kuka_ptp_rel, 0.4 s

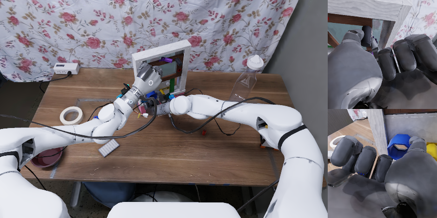R joints 26 -30 -107 -89 -152 15 -15, 668 69 157, 91 42 -4, 32 -64 69, 44, tips -43 -141 234, -40 -199 236, -13 -144 135, 8 -147 132, 29 -154 129. L joints -20 56 109 -112 88 45 -2, 664 65 328, 96 17 -24, 29 -64 71, 16, tips -56 152 223, -58 179 224, -25 147 126, -5 153 128, 13 161 121. Camera -9 17 968, 59 -1 -81, 1 -100 2

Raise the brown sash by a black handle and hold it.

R: GRIP(0.0)
L: PTP_REL {A1 0.86, A2 -0.65, A3 0.22, A4 1.12, A5 0.19, A6 0.81, A7 0.57}
L: GRIP(0.0)
